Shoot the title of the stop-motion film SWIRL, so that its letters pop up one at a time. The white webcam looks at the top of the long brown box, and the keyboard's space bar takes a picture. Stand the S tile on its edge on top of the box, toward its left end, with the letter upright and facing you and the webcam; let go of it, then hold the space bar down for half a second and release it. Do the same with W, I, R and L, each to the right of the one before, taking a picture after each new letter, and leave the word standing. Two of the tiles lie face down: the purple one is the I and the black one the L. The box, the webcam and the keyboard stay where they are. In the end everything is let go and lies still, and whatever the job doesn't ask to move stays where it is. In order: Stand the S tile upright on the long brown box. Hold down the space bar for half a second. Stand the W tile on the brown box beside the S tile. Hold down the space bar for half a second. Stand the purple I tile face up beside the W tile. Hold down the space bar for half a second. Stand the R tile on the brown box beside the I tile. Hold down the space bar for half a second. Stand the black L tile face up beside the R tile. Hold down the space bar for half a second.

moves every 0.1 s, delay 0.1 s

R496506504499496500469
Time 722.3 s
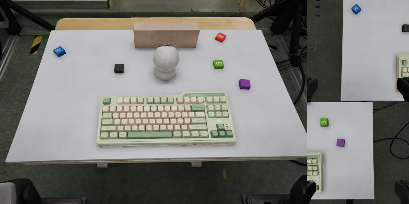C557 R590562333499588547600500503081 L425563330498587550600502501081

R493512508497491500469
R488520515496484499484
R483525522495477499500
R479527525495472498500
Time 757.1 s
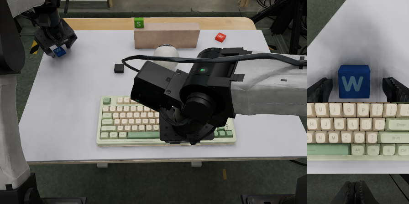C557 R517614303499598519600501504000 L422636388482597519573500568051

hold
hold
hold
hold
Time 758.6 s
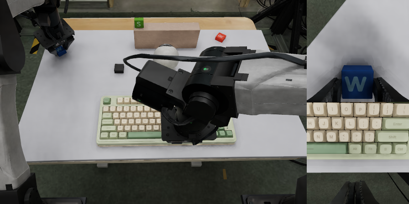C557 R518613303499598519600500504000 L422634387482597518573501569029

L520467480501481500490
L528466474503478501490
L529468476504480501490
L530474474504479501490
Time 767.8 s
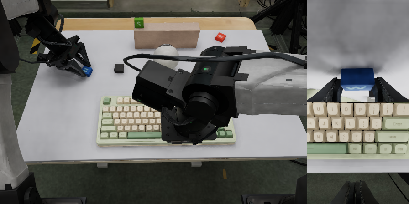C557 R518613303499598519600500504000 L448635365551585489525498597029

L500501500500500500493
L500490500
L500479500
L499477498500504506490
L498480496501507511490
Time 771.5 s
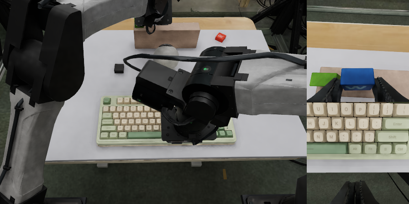C557 R518613303499598519600500504000 L501607400496565576600501504029

L505478503512502498490
L504476502511501498490
L504472502511501497490
L505468503512500496490
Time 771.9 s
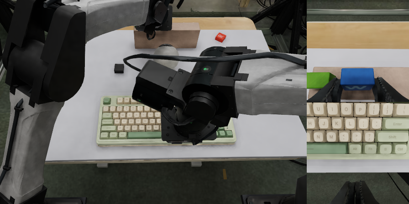C557 R518613303499598519600500504000 L501613398496565575600504502029

L505467503512500496490
L505468503512500496490
L505469502511501496490
L505469502511500496490
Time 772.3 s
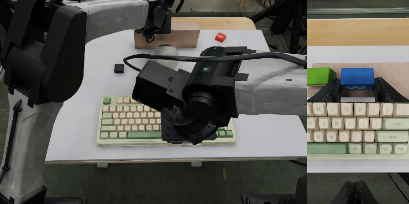C557 R518613303499598519600500504000 L500614398496565576600505501029

L506468503510500496490
L506468503510500496490
L506468503510500496490
L506468503510500496490
L506469503510500496490
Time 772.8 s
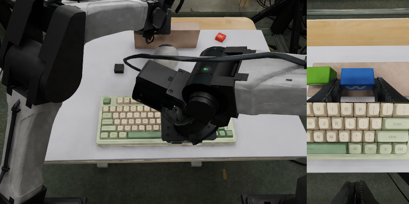C557 R518613303499598519600500504000 L500614397496564576600504501029

L506469504509500496490
L504475505508499497490
L501485504505499498490
L499496503
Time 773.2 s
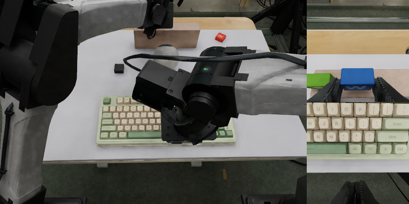C557 R518613303499598519600500504000 L502605398499558581600501501029

L499502502
L499504501
L499504500
L499504500
L499504500
L499504500
L500504500
L500503500
L500503500
L500503500
L500511499
L499517499
L499518499
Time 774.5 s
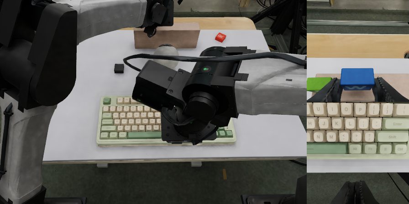C557 R518613303499598519600500504000 L502606398499558582600500501029

L500519500
L502517502
L503518502
L502519502500501500490
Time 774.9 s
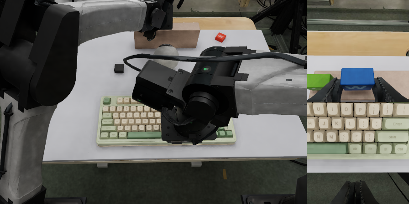C557 R518613303499598519600500504000 L502608398499557582600500501029

L501522501
L500524500
L501525499498500502490
L501523499498500502490
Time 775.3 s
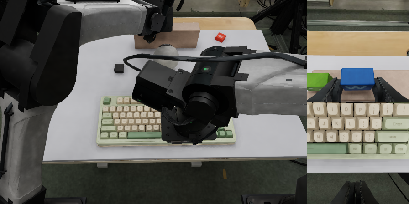C557 R518613303499598519600500504000 L502610398499557582600500501029

L500520500
L499517500
L499516500
L499516500
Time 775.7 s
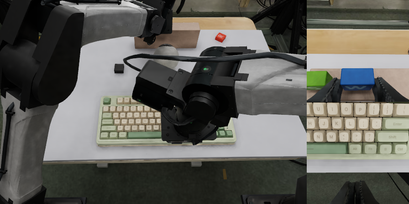C557 R518613303499598519600500504000 L502611398499557582600500501029

L499516500
L499515500
L499510500
L500503500
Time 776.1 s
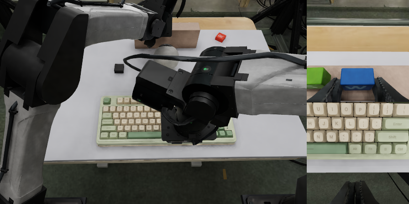C557 R518613303499598519600500504000 L502614398498557582600501501029

L500503499
L500503499
L499503499
L500503499
L500503499
L500503499
L499503499
L500503499
L500503499
L500503499499501500514
L499503499499500500509
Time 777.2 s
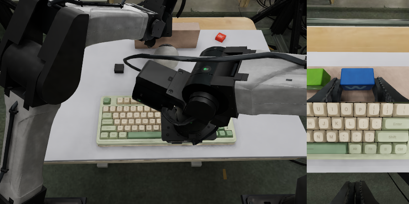C557 R518613303499598519600500504000 L502614398498557582600501501032

L500502499499500500506
L501497500
L501497500
L501497500
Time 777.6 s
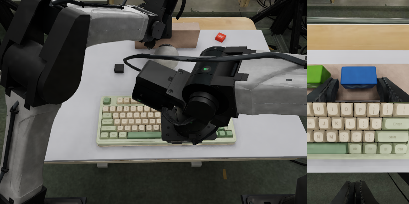C557 R518613303499598519600500504000 L501616398498558582600502501039

L502497500
R508501507499504500540 L501486500501501498500
R516502513497508500540 L501475500503501497500
R525502517493514500536 L501466500505501496500
R531502518489519500512 L502456499506501495500
R532502514486521501506 L502449499508501495500
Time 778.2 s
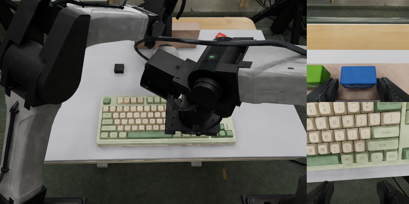C557 R524614309501599516600500491050 L502615398498559581600502501039

R530501512485522502500 L501441500510500494500
R526499510485522504500 L501439492510500494500
R523498510484522505500 L501440482509500494500
R519497511485522506500 L500445470505499498500
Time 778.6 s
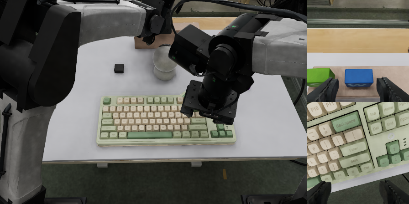C557 R534614316500600504594501466050 L501608396500556583600500500039

R517498511486521506500 L501452460502499502500
R512500506488515504500 L500461467501499502500
R511500506489514504500 L494472463497498501500
R511499507490514505500 L490479461493497500500
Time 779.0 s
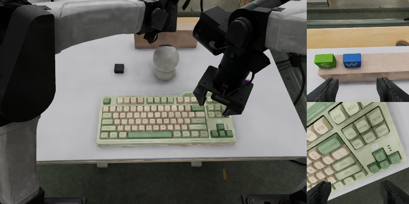C557 R540613321495600495586501449050 L504600385501559581600503497039

R512499509490515505500 L489482459492496499500
R513499510490516505500 L489483456490496498461
R512499510490515506500 L492487452489497497461
R512499510491515506500 L492491451487498497484
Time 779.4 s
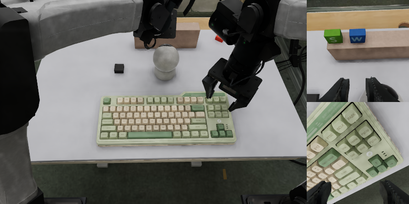C557 R546613326489599490576502435050 L502599373498568573600504498000

R512499511491516507500 L492495450486498497500
R512499512491516507500 L492498450486498497500
R512500512491516507500 L492499450486498497500
R513500513492516507500 L492500450487498497500
